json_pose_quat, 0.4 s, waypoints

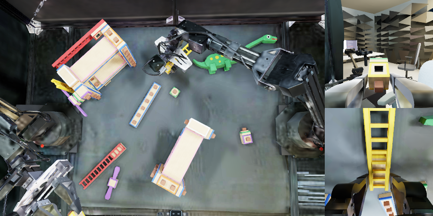R 240 30 23, -27 23 -93, -71 -71 3, 31. L -199 238 360, -63 -75 19, -76 65 -1, 30. Camera -6 5 862, 10 6 -99, 0 -100 -6
{"right": {"position": [0.240, 0.030, 0.023], "rotation": [0.056, -0.907, 0.380, 0.173], "gripper": 0.031}, "left": {"position": [-0.199, 0.238, 0.360], "rotation": [0.700, 0.265, -0.577, 0.327], "gripper": 0.030}}

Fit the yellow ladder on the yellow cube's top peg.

{"right": {"position": [0.210, 0.040, 0.093], "rotation": [0.095, -0.943, 0.296, 0.120], "gripper": 0.000}, "left": {"position": [-0.200, 0.238, 0.360], "rotation": [0.701, 0.262, -0.578, 0.326], "gripper": 0.000}}
